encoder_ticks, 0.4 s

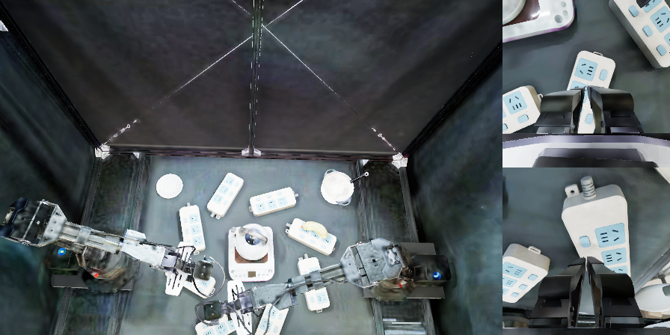R joints 15 27 -4 0 42 3, -155 59 69, -11 39 -92, -97 -23 2, 0. L joints -9 -17 45 -1 42 0, -52 173 105, -7 -33 -94, -99 16 1, 0. Camera -225 13 1247, 44 -1 -90, 3 -100 2
2223,2350,2007,2050,2526,2083,0,1943,1857,2562,2034,2521,2043,0

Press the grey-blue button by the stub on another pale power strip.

2221,2401,2003,2057,2540,2078,0,1943,1857,2562,2034,2521,2043,0
